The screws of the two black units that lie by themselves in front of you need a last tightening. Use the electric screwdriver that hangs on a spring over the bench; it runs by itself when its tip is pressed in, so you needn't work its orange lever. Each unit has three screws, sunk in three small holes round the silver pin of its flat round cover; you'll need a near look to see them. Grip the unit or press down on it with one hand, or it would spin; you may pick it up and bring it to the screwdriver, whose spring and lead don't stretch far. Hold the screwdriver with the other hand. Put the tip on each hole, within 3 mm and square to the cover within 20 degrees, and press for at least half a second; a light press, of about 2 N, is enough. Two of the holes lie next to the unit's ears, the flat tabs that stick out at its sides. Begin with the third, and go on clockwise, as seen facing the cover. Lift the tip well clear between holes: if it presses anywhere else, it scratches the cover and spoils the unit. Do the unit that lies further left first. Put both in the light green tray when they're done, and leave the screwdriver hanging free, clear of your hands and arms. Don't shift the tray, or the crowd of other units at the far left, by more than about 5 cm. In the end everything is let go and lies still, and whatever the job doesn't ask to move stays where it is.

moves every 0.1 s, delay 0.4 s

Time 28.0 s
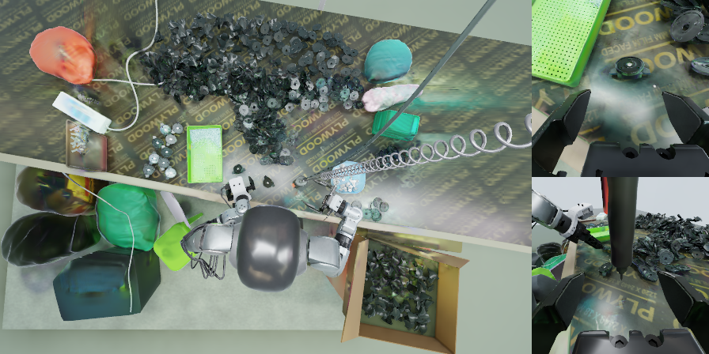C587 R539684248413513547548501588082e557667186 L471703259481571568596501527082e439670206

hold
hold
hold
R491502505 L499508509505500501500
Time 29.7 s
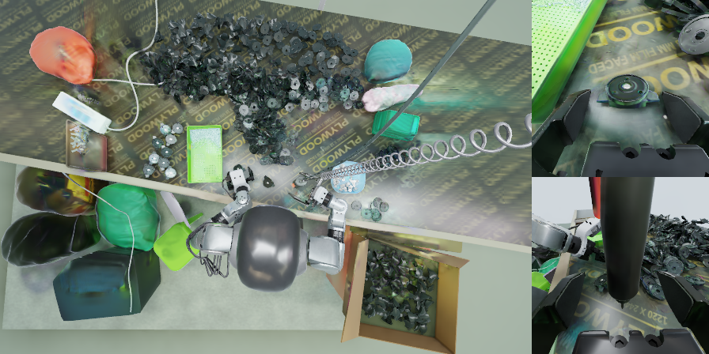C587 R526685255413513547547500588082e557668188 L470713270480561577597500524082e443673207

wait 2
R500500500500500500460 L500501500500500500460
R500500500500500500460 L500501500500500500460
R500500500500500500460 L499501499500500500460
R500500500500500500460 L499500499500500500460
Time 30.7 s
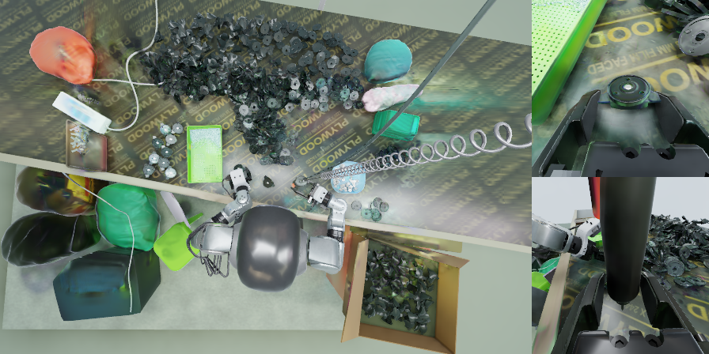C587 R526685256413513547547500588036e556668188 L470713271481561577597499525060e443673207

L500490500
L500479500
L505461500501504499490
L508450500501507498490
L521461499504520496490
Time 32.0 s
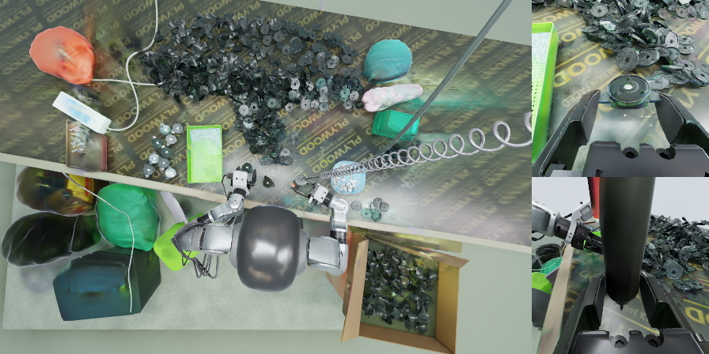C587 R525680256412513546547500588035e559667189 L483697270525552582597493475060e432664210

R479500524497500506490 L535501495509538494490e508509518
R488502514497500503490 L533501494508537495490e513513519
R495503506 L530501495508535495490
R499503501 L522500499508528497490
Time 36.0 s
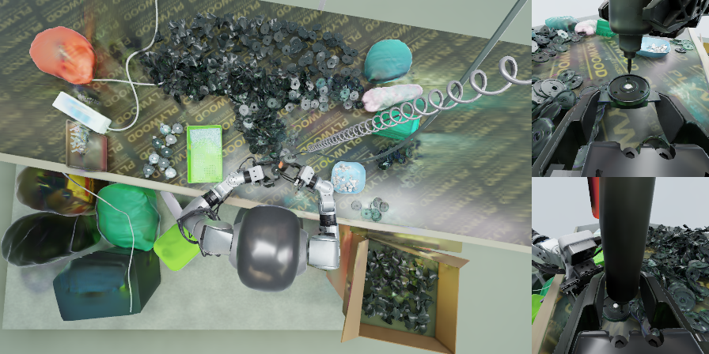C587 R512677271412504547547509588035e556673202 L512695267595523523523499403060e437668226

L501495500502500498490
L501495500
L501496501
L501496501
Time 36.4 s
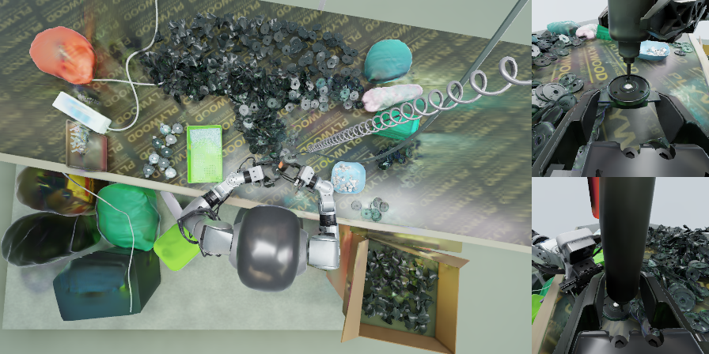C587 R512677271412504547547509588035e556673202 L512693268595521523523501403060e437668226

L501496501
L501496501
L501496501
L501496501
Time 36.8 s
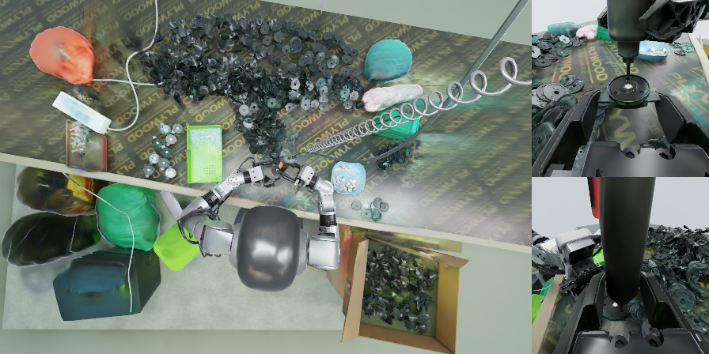C587 R512677271412504546547509588035e556673202 L512693267595520523523501403060e437668226

L501497501
L501497501
L501497500
L501498500
L501498500
L501498500
L501498500
L500504500498500502490
L498509499497500504490
R497500497 L497514499495500506490
R493500494 L496517498494500507490
R487498489 L496516498494499506490
R483496486 L496514498495499505490
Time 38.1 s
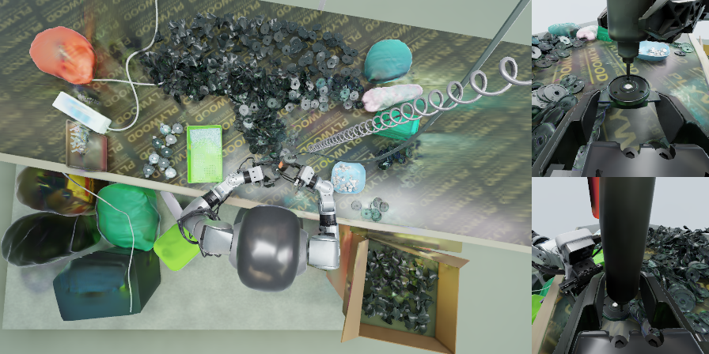C587 R512677271412504547547509588035e555673202 L512693268595520523523502403060e437668226

R487495490 L496510498497499504490
R492495496 L497507498498500503490
R497496499 L498504498499500501490
R498496499 L498502499500500500490
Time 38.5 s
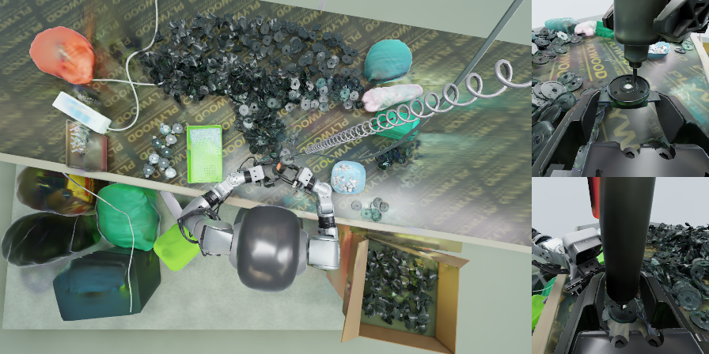C587 R510678269412505547547511588035e555673200 L512694268595523523523500403060e437668227

R498496499 L498502499
R498497500 L498503499
R498498500 L498505499
R499499499 L498505499
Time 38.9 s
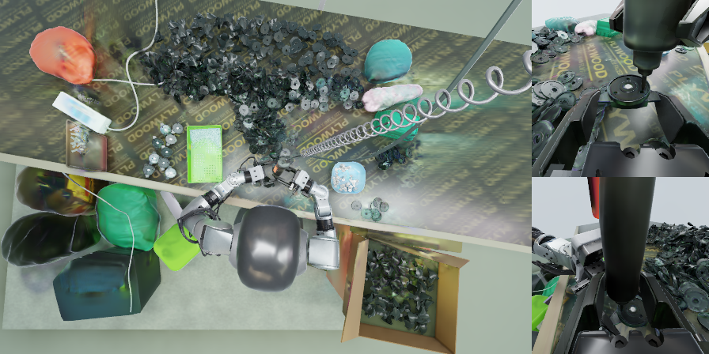C587 R508678267412505547547510588035e554673198 L512694268595523523523500403060e437668227

L498505499
L498506499
L498505499
L498505499
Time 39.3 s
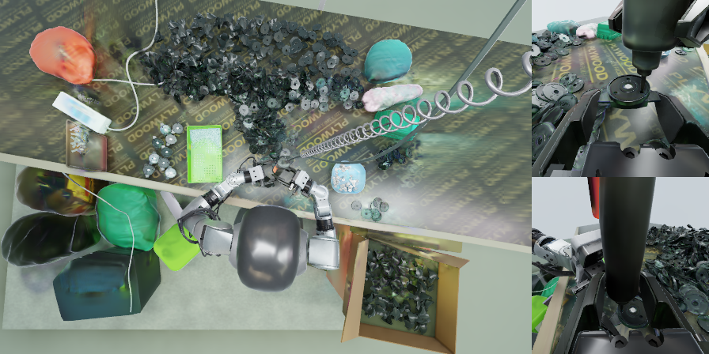C587 R507677267412504547547509588035e554673198 L512694268595521523524501403060e437668226

L498505499
L498505499
L498504499
L499503500
L499502500
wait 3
L501497500501501499490
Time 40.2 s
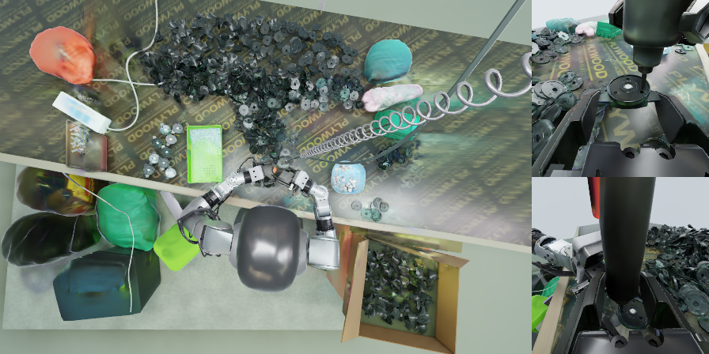C587 R507677267412504547547509588035e554673198 L512694267595522523524500403060e437668226

L501494500502501497490
L502492501503501497490
L502491501503500497490
L501494501502500498490
L501494501
L501495501
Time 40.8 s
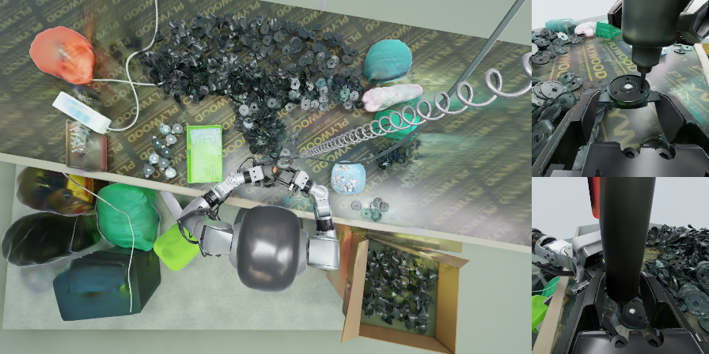C587 R507677267412504547547509588035e554673198 L512694267595522522523500403060e437668226

L501496501
L501496501
L501496501
L501496501
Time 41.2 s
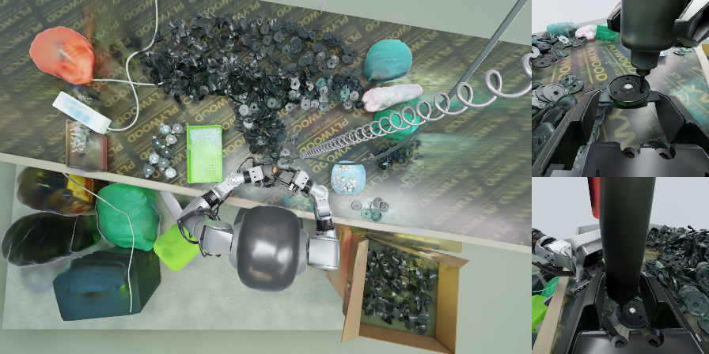C587 R507677267412504547547509588035e554673198 L512693267595520523523501403060e437668226

L501497501
L501497501
L501497501
L501498501
L501498500
L501498500
L501498500
L501498500
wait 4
L500504500498500502490
L498510499496499504490
R499501504 L497514499495499505490
R498501509 L496517498494499507490
R497501515 L496516498495500506490
R495500519 L496514497496500505490
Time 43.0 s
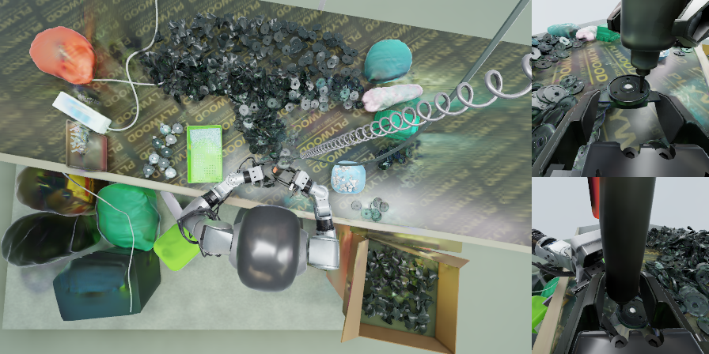C587 R507676267412504547547509588035e554673199 L512693267595520523523502403060e437668226

R496499513 L496511498497500504490
R498498506 L497508498498500503490
R499497501 L497506499499500502490
R499497501 L498503499500500500490
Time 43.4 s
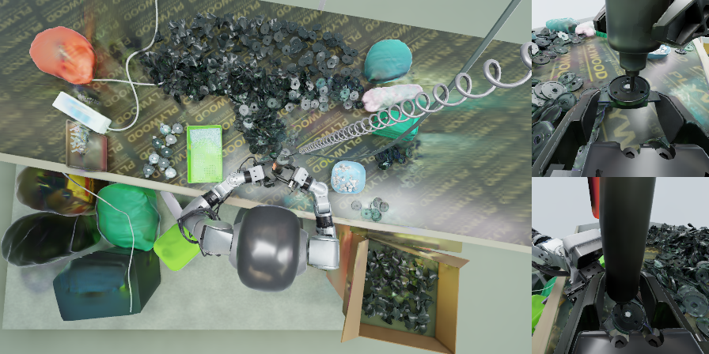C587 R507678270411505546546510588035e554673201 L512694268595523523524500403060e437668226

R499497501 L498503499
R499497501 L498503499
R499497501 L498504499
R499498500 L498505498
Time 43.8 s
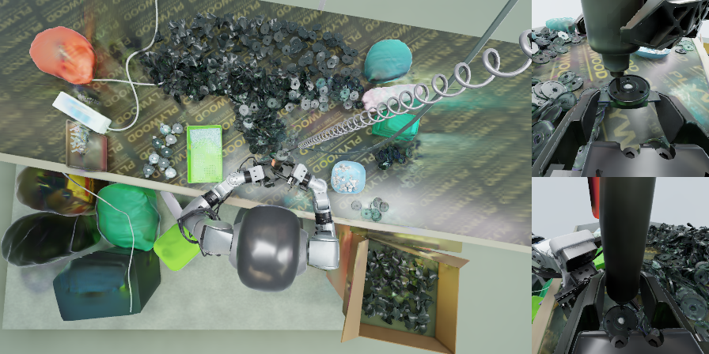C587 R506678273412505546547510588035e553674204 L512694268595523523524500403060e437668226

L498505498
L498505498
L498505499
L498505499
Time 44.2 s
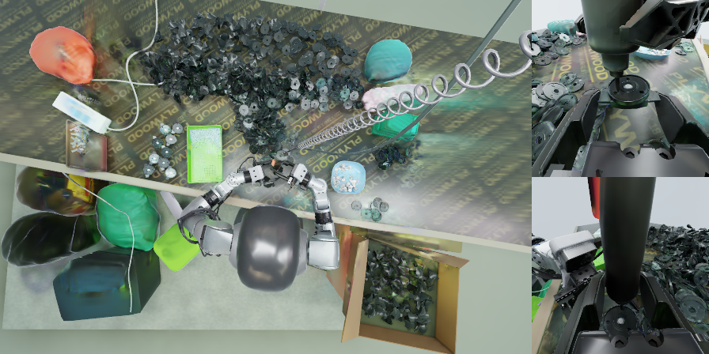C587 R506678273412505546547509588035e553674204 L512694268595521523524500403060e437668226

L498505499
L498505500
L498504500
L499503500
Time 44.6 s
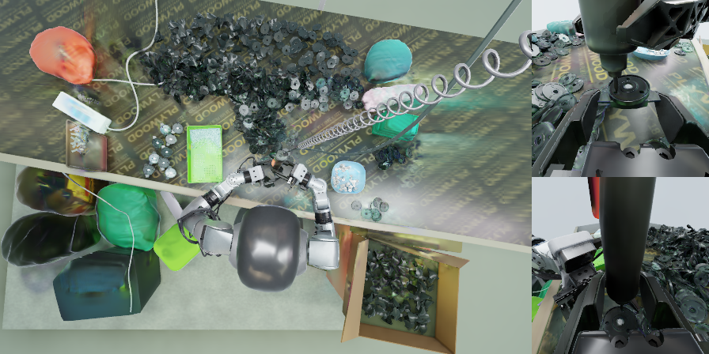C587 R506678273412505546547509588035e553674204 L512694268595521523523500403060e437668226

L499502499
hold
hold
hold
hold
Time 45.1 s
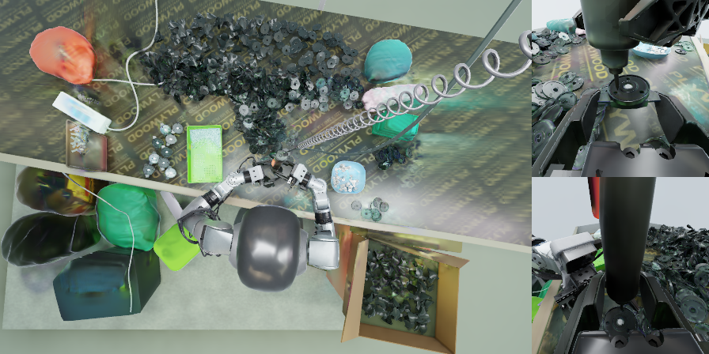C587 R506678273412505546547509588035e553674204 L512694268595522523524500403060e437668226

L501497500501500499490
L502494500502500498490
L502493501503501497490
L501492501503501497490
L500495502
L501495502
L501496502
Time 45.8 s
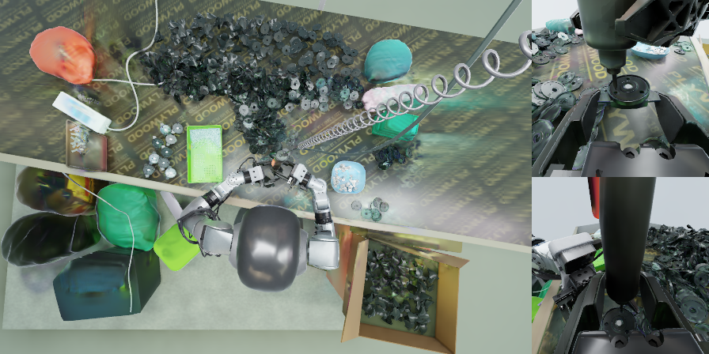C587 R506678273412505546547509588035e553674204 L512694267595521523523500403060e437668226

L501496502
L501496502
L501496502
L501497502
L501497501
L501497501
L501497501
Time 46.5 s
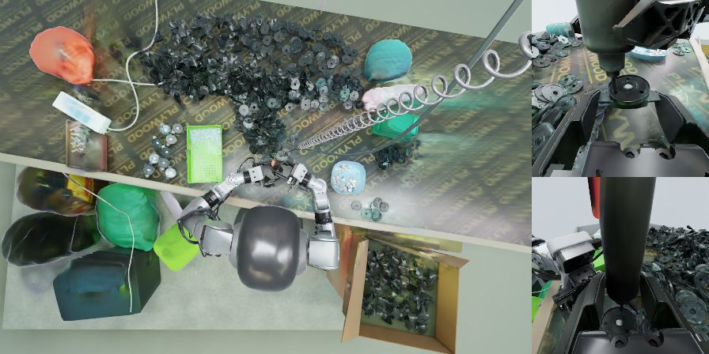C587 R506677273411504546547509588035e553674204 L512693267595520522523501403060e437668226

L501498501
L501498500
L501498500
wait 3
R501500500 L498508499497499503490
R501499500 L496518499494499508490
R501496500 L496517498494499507490
R501492501 L496516498494499506490
R511490496 L487512498495497506490
R520490491 L480510499495495507490
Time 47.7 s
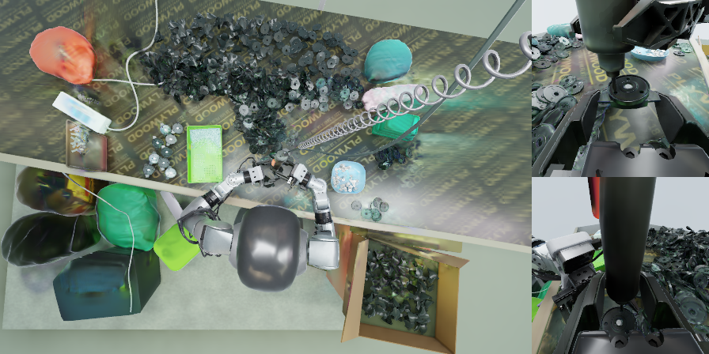C587 R506677273412504547547509588035e553674204 L512693267595520523523502403060e437668226

R529490486 L463506501494490511490
R532488485503500501490 L450503503492485513490
R535486485504500501490 L439500505491481515490
R535486485504500501490 L436497507491479514490e475458479
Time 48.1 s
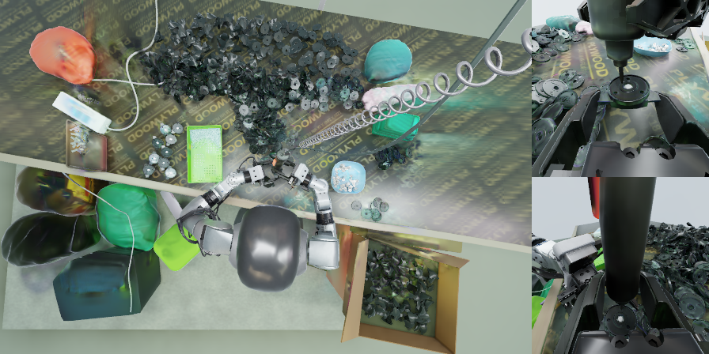C587 R508677272412506547547511588035e555673203 L511695268594525524525500403060e435666226

R536487485504500501490 L432499512491479514490e481458482
R536488485504500501490 L432498516492478513490
R532490488504501501490 L430499522492478513490
R528491490504501501490 L431500523491478511490
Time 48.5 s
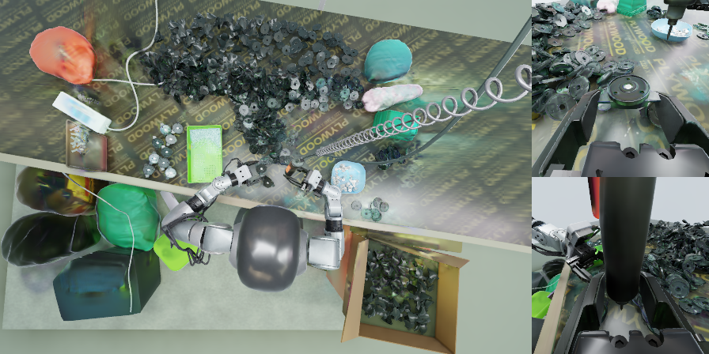C587 R519676266412507546547512587035e559670197 L493694269584540538542498409060e426655221

R517492495503501501490 L428502526491477510490
R510494499503501500490 L427503525490476510490
R504495500 L431505523490478510490e500490502
R503496500 L436506521491480510490e500499502
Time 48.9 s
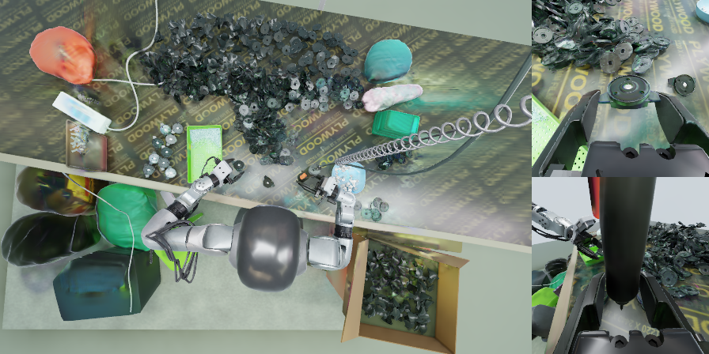C587 R530674261411506546546512588035e562667193 L470693273566555551563497422060e421641217

R503496500e508493499 L451516513492485508490
R503496500e509493498 L463525506493490506490
R502497501 L476533499493494505490
R501498501 L481539493493496505490
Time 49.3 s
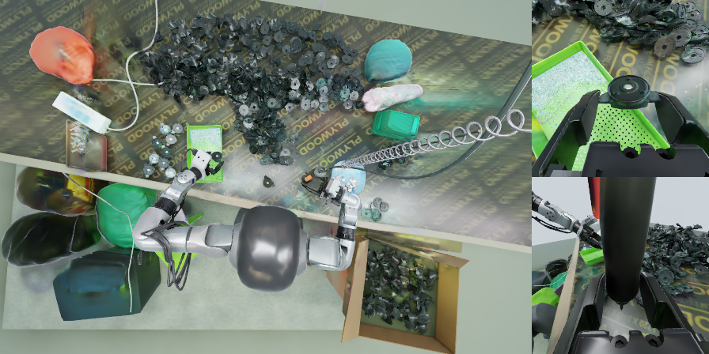C587 R533673260411505546546511588035e563666192 L449693282546565560580498441060e421634219

L485537491494498505490
L486535491494498505490
L486523493495499505490
L487514494496499505490
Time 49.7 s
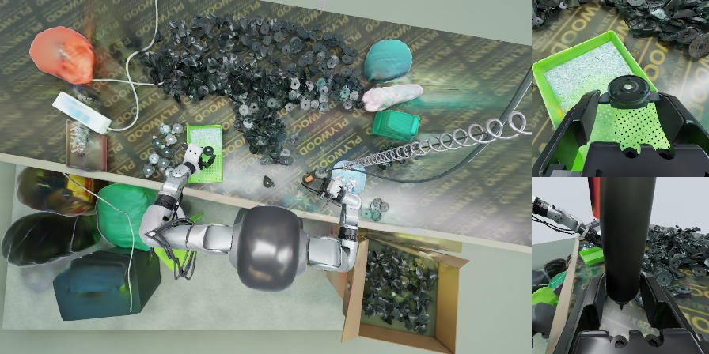C587 R533672260412504546547510588035e565665191 L441698287539567563586498449060e421641219

L488508494496499504490
L489506495497498503490
L489506495497498503490
L489506495497498503490
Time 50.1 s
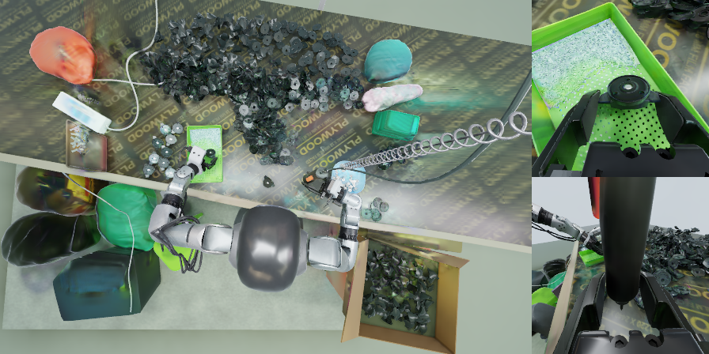C587 R534672260412504547547509588035e565664192 L441707287538569561586497450060e423647220

L491505495497499503490
L494503496498499502490
L496502498
hold
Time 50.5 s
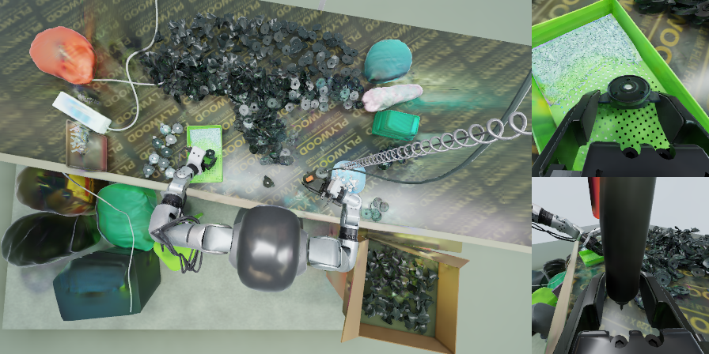C587 R534672260412504547547509588035e565664192 L440707286537570561587498450060e423647220

hold
hold
hold
hold
